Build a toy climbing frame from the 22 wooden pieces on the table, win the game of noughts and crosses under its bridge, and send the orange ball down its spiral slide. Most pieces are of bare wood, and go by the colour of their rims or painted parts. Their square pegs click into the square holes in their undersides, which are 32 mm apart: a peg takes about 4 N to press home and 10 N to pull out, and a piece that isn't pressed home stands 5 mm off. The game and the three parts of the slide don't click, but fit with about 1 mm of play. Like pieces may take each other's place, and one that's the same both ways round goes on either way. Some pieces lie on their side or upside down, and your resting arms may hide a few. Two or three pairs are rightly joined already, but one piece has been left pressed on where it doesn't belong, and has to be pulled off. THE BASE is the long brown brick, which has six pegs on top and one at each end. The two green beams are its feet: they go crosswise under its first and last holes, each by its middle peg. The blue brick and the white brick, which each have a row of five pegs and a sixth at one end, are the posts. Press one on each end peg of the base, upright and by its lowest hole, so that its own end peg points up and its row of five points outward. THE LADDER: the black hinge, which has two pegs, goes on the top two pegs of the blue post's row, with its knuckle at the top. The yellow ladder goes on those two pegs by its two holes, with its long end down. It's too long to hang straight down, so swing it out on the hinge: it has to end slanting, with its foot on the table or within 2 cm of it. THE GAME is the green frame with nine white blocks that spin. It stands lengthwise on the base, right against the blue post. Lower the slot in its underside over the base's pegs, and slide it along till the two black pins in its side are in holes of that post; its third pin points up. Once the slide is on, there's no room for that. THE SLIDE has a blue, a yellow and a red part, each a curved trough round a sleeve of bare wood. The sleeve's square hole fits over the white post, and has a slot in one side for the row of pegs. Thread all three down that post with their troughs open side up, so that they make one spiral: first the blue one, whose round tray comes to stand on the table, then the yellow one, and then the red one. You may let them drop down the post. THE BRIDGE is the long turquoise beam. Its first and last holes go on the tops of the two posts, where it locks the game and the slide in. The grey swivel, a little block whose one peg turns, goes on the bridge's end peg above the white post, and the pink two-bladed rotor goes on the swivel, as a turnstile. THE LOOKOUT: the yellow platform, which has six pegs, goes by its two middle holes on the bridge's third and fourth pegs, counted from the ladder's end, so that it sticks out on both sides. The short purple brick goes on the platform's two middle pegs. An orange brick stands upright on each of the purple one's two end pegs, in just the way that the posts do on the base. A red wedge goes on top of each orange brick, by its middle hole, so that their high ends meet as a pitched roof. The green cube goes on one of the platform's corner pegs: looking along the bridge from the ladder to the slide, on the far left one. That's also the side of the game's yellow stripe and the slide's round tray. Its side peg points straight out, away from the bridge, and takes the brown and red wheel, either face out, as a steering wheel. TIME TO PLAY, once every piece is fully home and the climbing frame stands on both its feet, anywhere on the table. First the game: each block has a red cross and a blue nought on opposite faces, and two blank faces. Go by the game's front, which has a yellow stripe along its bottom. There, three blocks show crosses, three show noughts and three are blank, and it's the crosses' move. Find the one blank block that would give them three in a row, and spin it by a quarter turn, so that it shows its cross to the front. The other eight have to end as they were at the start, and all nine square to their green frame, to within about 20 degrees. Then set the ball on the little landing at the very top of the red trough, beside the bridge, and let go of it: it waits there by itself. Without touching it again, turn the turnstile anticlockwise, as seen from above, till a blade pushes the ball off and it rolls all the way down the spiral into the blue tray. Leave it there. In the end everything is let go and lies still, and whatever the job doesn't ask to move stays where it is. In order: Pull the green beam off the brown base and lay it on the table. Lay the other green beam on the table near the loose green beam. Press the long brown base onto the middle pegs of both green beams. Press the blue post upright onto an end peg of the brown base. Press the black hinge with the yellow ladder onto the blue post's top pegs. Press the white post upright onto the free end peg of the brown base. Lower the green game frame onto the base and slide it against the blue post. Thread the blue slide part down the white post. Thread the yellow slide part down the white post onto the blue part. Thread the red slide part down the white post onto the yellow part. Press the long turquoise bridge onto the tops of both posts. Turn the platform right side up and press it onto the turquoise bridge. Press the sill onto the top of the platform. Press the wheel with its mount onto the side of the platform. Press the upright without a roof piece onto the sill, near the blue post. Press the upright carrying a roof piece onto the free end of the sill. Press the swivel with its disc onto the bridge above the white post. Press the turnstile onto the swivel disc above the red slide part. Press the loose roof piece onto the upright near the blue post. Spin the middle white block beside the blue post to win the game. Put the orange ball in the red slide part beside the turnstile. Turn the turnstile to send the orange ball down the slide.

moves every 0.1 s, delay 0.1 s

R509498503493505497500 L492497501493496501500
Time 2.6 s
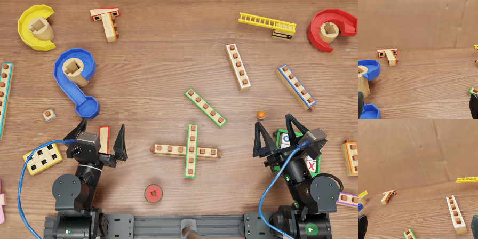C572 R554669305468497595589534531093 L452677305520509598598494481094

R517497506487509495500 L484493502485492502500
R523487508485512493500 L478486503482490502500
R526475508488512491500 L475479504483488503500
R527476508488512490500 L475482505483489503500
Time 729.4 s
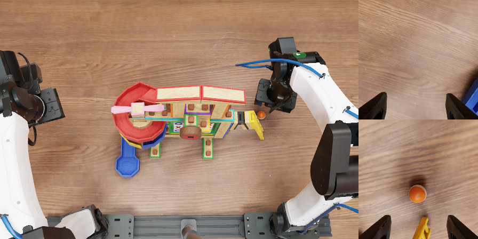C572 R564707327504600501596497473051 L418674311491595529595499532053

R498517491496499504500
R498515491496499504500
R497511491497499504500
R497510492497499504500
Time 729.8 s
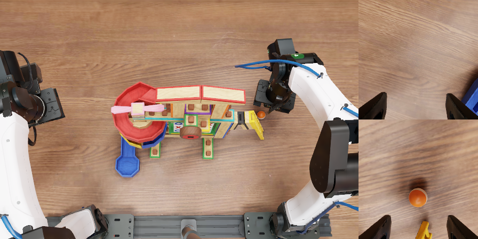C572 R564709327504600500596496473051 L418674311491595529595499532053

R497509492497499504500
R497509493497499504500
R498507494498499504500
R499505496499499503500
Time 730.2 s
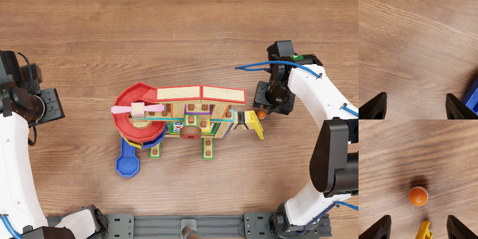C572 R564711326502600499596497474051 L418674311491595529595499532053

R500502498
hold
hold
hold
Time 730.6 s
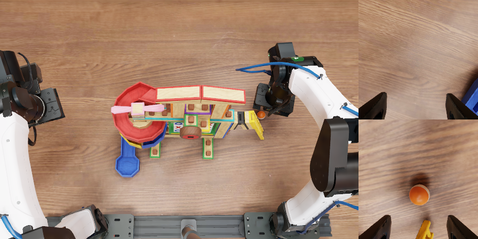C572 R563712325500600498597499475051 L418674311491595529595499532053

hold
R500509500
R500517499500502500500
R500517495
R500518494
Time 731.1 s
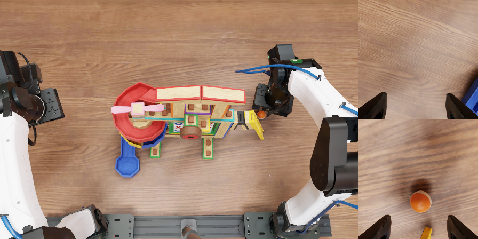C572 R563715326500600499597500475051 L418674311491595529595499532053

R500515497
R500515498
R500510497
R500508498
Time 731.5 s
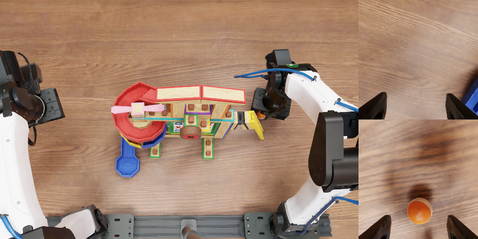C572 R563719325500600499597500475051 L418674311491595529595499532053

R500508499
R500510499
R500511497
R500511497
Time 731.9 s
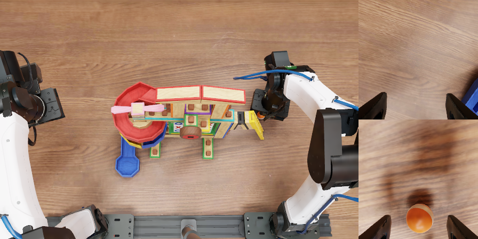C572 R563722325500600499597500475051 L418674311491595529595499532053

R500507497
R500505498
R500502499
R500502499
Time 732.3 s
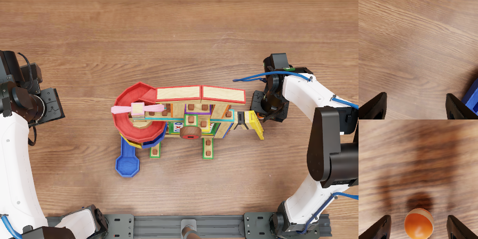C572 R563724325500600498597500475051 L418674311491595529595499532053

R500502499
R500502499
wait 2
R500500500500501500460
R500500500500500500460
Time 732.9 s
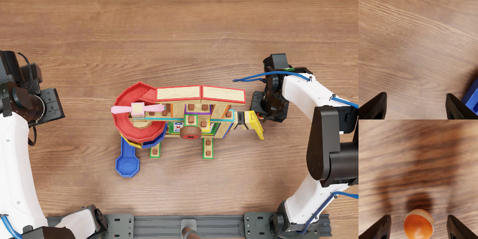C572 R563724325500600498596500474040 L418674311491595529595499532053

R500500500500500500472
R500500500500500500476
R500500500500500500476
R500500500500500500476
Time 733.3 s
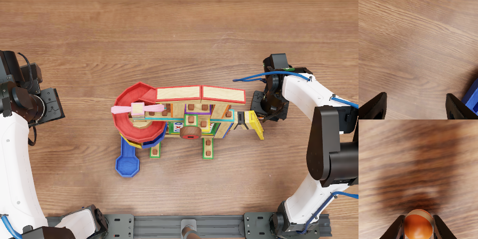C572 R563724325500600498596500473025 L418674311491595529595499532053

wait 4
R500480505503500500490
R499460510506500500490
R502441513510502500490
R503425522517504501490
R505419517520506502490
R506421510519507502490
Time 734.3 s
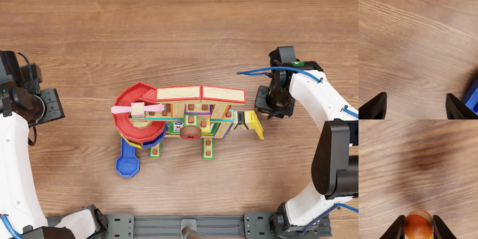C572 R564711325500600502596501471025 L418674311491595529595499532053

R504422502518508502490
R503423498519508503490
R492426491519508505490
R482428485519508507490
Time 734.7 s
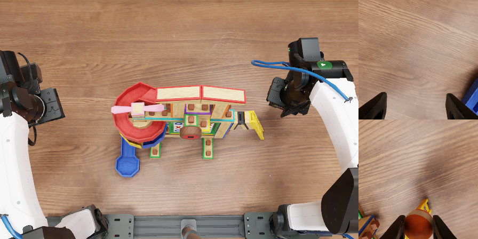C572 R566690322498599516593507464025 L418674311491595529595499532053

R474442480515508509490
R470455477512508510490
R472467477508508510490
R470474475506508512490
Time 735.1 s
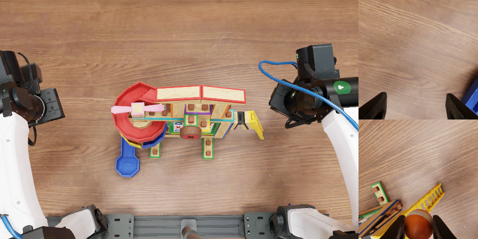C572 R559674315493595529589520459025 L418674311491595529595499532053

R467479473504509513490
R467483472503508513490
R466487471501509515490
R465490470500509516490
